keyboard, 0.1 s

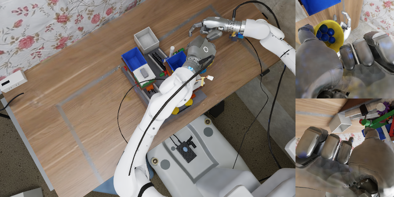R 220 1023 543, -63 67 -40, 54 0 -84, 35, tips -63 -139 237, -59 -183 237, -29 -143 139, -8 -143 134, 11 -149 126. L 202 862 382, -11 92 36, 37 -30 88, 75, tips -74 126 221, -77 218 222, -33 153 124, -12 156 120, 8 161 112. Camera 1205, 0 97 24, 100 0 0

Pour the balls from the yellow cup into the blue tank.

R> z2 L> a3 l4 x42
